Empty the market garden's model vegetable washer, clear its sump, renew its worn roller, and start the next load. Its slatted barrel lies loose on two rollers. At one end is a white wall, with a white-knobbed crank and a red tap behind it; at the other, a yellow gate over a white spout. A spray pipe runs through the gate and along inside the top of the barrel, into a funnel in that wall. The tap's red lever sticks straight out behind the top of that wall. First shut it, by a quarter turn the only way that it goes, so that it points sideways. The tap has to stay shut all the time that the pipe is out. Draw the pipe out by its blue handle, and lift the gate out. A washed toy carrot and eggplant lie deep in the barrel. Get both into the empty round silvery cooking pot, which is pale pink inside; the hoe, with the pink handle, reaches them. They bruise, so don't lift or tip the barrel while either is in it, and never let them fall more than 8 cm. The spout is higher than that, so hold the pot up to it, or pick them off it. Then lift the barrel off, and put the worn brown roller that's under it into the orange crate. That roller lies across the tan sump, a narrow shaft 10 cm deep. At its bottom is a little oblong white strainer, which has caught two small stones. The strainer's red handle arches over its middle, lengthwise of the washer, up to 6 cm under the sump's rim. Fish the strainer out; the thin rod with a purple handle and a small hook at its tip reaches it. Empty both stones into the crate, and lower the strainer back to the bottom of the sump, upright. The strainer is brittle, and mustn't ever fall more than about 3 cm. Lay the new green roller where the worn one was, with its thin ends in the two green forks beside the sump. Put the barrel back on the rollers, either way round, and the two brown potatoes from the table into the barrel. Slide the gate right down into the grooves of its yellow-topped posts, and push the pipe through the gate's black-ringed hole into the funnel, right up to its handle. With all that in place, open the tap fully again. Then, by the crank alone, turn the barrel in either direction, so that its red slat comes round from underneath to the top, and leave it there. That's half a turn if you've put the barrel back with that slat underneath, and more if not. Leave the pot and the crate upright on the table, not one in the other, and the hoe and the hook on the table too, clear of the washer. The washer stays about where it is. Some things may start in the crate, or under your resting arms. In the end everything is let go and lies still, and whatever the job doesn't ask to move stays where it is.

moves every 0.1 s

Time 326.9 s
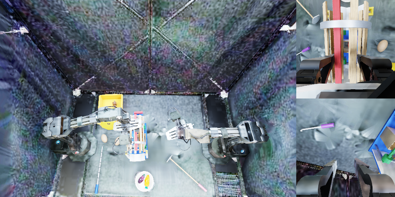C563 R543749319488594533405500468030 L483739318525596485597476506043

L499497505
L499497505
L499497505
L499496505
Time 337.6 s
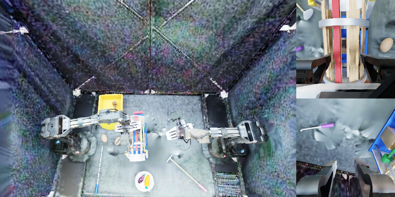C563 R543749319488594533405500468030 L481754321526596486597475505059

L493461502500497499500
L491457501500494498500
L490467500501487497500
L490478500501481497500
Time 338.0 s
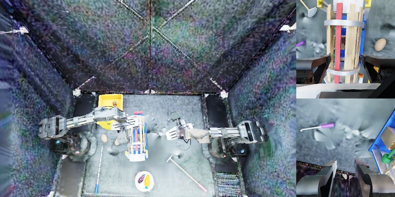C563 R543749319488594533405500468030 L478744322527596489596475515059

L491488498501479496500
L491497496501478497500
L491502496501478497500
L491504496501478497500
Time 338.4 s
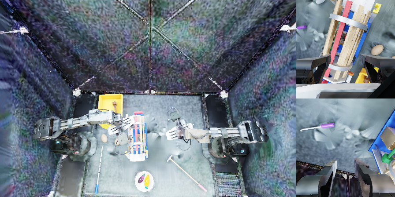C563 R543749319488594533405500468030 L474743321532595498587472541059

L491504496500478496500
L491505496500478496500
L490506497500478496500
L491506497500479495500
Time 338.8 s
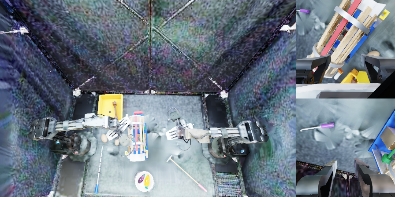C563 R543749319488594533405500468030 L470745320535593507571469563059

L491507497500479495500
L491508497500479495500
L491510497500478495500
L492510498500479494500
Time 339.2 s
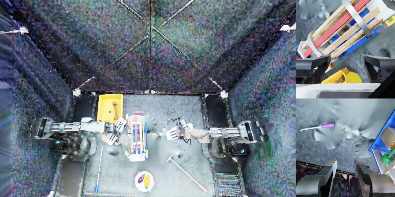C563 R543749319488594533405500468030 L466749319537592516549466581059

L492511498500479494500
L492512499500479494500
L492512499500479494500
L492513499500479493500
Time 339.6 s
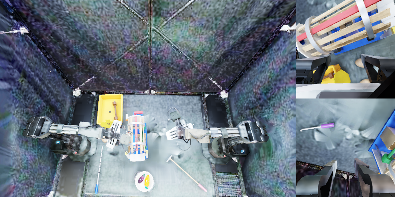C563 R543749319488594533405500468030 L463753318537589525522465591059

L492513499500479493500
L492513499500480493500
L492514500500480493500
L492514500500480492500
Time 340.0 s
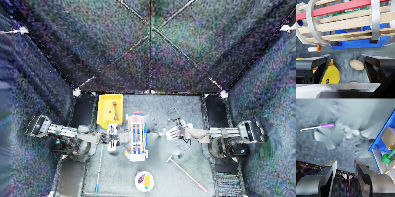C563 R543749319488594533405500468030 L459758317536587534494466594059

L492515500500480492500
L492515500500480492500
L491516500501481492500
L492516501501481491500
